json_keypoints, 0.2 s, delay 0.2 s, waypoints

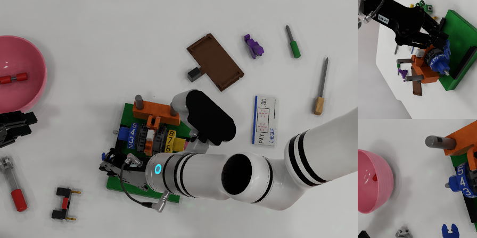R 320 100 110, 27 60 -76, -44 -62 -65, 13. L 391 223 152, 37 -76 -53, -23 47 -85, 29. Camera 102 9 1035, 30 -3 -95, -9 -100 0
{"right": {"points": [288.1, 28.6, 200.3, 327.4, 110.4, 120.1, 313.1, 90.1, 99.0]}, "left": {"points": [346.9, 314.9, 215.0, 385.6, 234.6, 131.0, 396.9, 211.6, 172.3]}}

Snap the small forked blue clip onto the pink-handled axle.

{"right": {"points": [290.1, 25.8, 199.2, 331.5, 97.2, 111.5, 312.7, 96.9, 104.6]}, "left": {"points": [346.6, 315.0, 214.6, 385.4, 234.1, 131.5, 396.8, 212.1, 171.5]}}
